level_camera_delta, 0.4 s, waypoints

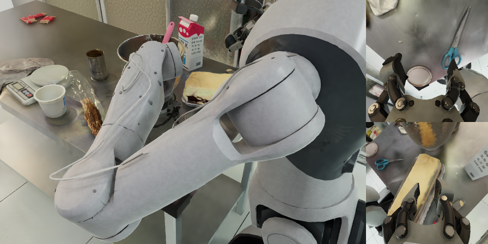R 163 503 985, -79 58 -21, -16 13 98, 31. L -62 579 663, -3 96 29, 92 -9 38, 88. Camera 677, 0 65 76, 100 0 0

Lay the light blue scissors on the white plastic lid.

R644565517484542490501 L602552498470515497501
